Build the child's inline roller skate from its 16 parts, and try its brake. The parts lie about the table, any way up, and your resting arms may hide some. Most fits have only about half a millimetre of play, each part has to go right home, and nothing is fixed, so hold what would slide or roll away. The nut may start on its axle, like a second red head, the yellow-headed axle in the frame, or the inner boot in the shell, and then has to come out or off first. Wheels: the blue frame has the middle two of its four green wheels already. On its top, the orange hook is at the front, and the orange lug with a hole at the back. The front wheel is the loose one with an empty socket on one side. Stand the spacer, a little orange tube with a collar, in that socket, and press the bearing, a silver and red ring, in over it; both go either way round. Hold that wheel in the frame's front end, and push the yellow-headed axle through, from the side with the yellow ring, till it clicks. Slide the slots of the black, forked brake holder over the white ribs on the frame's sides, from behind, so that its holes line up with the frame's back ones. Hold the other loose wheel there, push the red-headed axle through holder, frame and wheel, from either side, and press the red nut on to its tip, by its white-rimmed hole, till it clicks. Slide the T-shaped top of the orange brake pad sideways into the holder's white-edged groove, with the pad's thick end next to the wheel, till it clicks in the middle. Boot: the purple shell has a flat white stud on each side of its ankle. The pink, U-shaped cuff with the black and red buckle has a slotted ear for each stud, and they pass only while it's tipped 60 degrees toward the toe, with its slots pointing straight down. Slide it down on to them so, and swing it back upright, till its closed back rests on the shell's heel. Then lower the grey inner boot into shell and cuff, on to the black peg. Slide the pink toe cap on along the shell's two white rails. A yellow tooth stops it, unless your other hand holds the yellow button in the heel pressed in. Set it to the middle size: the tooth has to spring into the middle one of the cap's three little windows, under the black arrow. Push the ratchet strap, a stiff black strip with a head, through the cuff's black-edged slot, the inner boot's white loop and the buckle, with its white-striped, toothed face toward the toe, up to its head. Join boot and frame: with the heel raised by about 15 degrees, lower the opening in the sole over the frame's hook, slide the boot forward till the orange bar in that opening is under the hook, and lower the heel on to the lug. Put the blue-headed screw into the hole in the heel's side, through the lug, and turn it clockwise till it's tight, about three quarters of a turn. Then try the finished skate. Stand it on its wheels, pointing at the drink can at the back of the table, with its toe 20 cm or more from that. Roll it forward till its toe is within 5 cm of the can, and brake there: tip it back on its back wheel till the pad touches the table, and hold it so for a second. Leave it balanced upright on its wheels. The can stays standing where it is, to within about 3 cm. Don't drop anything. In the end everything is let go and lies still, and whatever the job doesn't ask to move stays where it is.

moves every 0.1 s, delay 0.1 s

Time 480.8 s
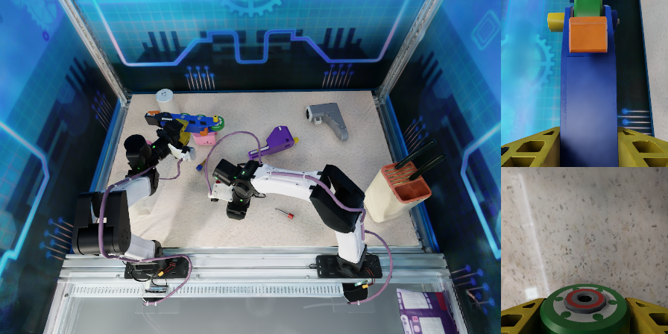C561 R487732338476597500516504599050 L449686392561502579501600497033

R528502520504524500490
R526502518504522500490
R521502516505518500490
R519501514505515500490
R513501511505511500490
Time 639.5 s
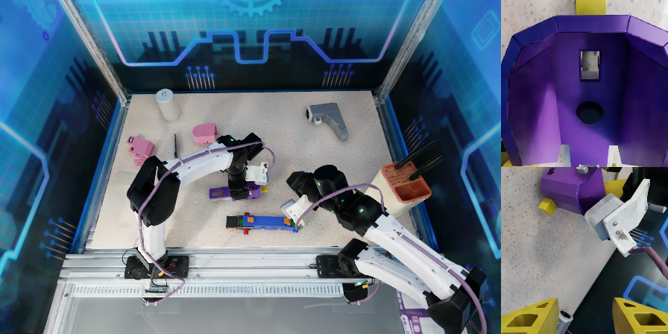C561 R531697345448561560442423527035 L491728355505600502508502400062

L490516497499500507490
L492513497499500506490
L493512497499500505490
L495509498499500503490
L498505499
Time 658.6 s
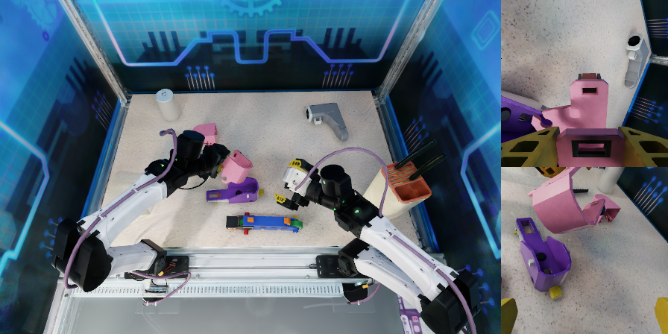C561 R523695346428542554542465584091 L483696366555564555548423542039

R491484498491506520500 L532465498516504484490
R492483500491507521500 L529466499516504484490
R494485500493506517500 L524469499514503486490
R494485501492508519500 L517473501511502487490
R494484502490509521500 L511475503510500489490
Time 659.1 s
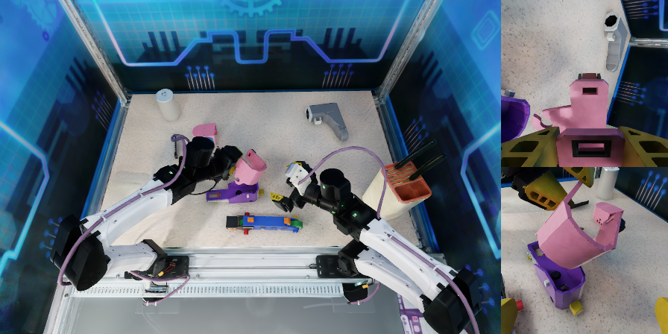C561 R521694345424536554553486584091 L492692363563554556544416532039

R493485502488511523500 L509477503509500490490
R494483503487512524500 L508479502508501490490
R494482504487513525500 L508480501507501491490
R496482505487513525500 L508480501507501491490
R496484505488513524500 L507478501507501492490
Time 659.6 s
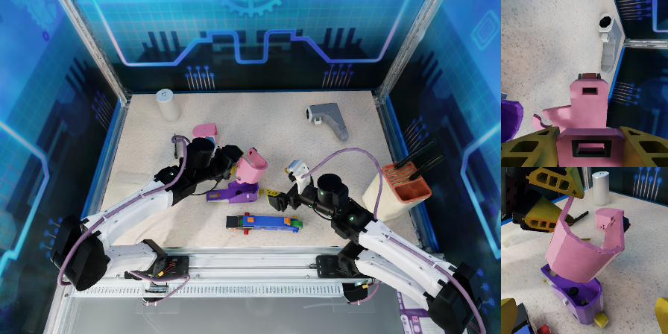C561 R518692345424529557563513577091 L493691364564551558541414531039

R496485505488512523500 L506480502507501493490
R495486507491510520500 L504485503505501495490
R495488509493509516500 L503491502503501497490
R494489510496507512500 L501497501
R493491509498505509500
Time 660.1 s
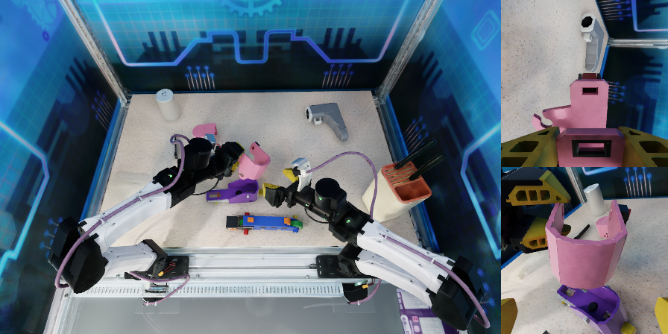C561 R516690346425523562566536566091 L494686364567543561536410525039

R493490509500504507500
R494489507502503506500
R496486504503502506500
R497485503504501505500
R498486502503501504500
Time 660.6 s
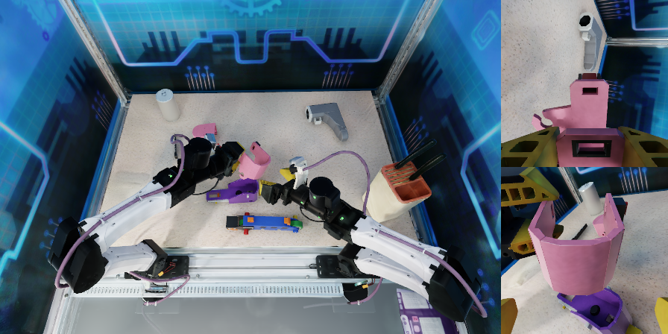C561 R514691349427523564567541562091 L495686364567543560536410524039

R498488502503501504500
R498489502503501504500
R498489501502501503500
R499492501
R500495501
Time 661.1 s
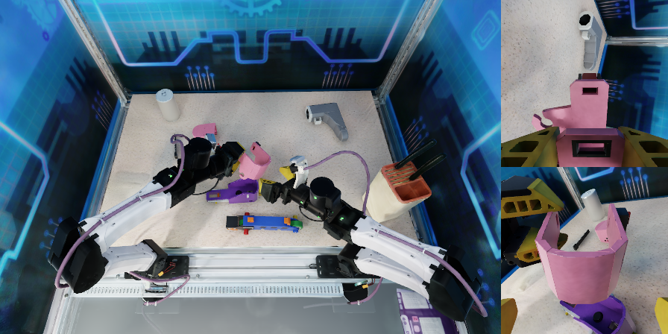C561 R514689349427520565566541562091 L495686364568543560535410524039

R500495501
R500495501
R500495501
R500495501
R500496501
R500497500
hold
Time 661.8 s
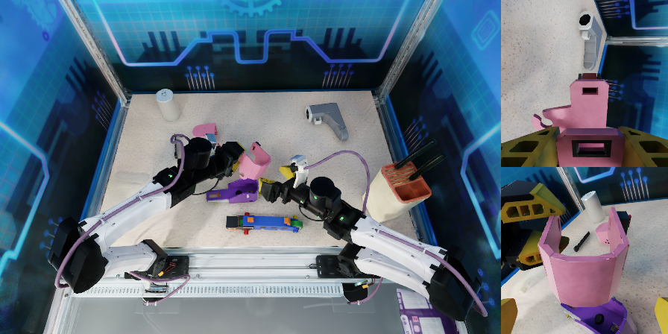C561 R514688349427519565566541562091 L495686364568543560535410524039

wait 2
R494502505
R489503510
R483504515
R481503517
R482501516
R484494514504500503500
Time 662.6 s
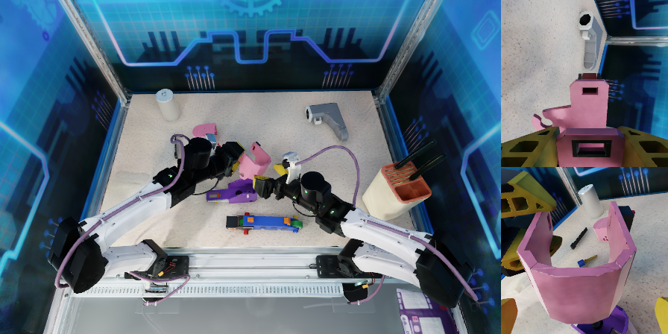C561 R509692353427523565567541561091 L495686364568543560536410524039

R488493511504501503500
R490495509503501503500
R491497508502500502500
R491498507
R492499505
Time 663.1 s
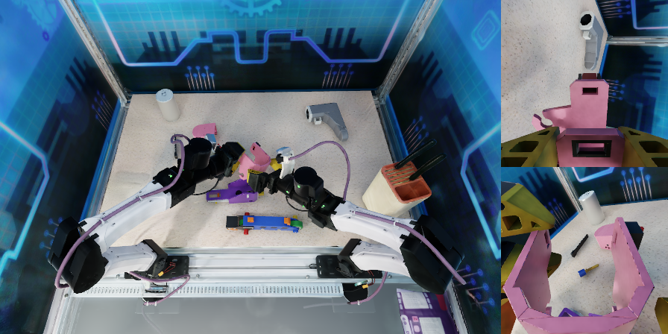C561 R505691358427521566567541561091 L495686364568543560536410525039

R493500504
R493501505
R492502505
R493502504
R495501502
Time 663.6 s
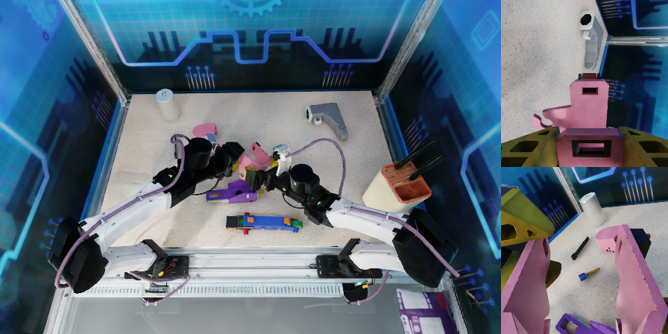C561 R503691360427520566567541562091 L495686364568543560536410525039

R497501501
R497500500
R497501500
R498502500
R498502500
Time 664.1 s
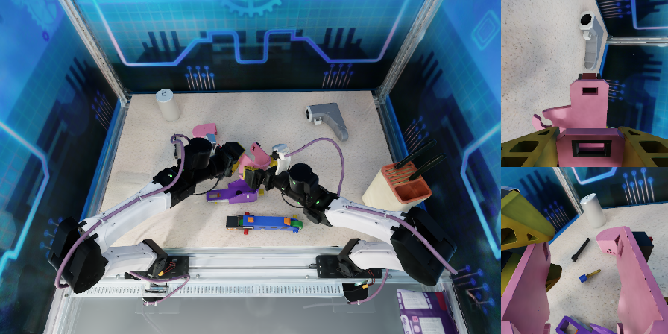C561 R502691360427519566567541562091 L495686364568543560536410525039

R499501499
R499501499
hold
R499501499
R499502499
